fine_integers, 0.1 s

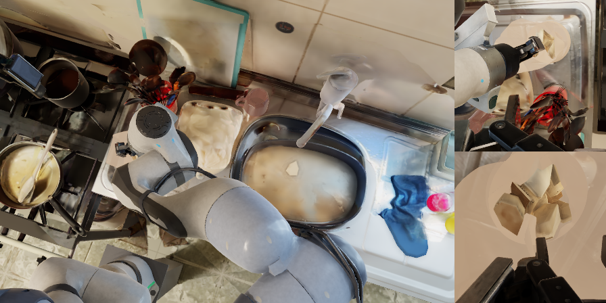R 350 304 301, -4 28 -96, -48 84 27, 45. L 332 434 694, -10 -23 -97, 0 97 -24, 88. Camera 186 -1 1368, 22 7 -97, 30 -95 0
35034,30432,30108,-7654,29783,4484,4502,33234,43442,69425,-181,-30241,3605,8800

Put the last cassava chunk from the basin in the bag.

34843,26219,36694,-7938,29750,4663,4519,33238,43430,69433,-183,-30243,3612,8800
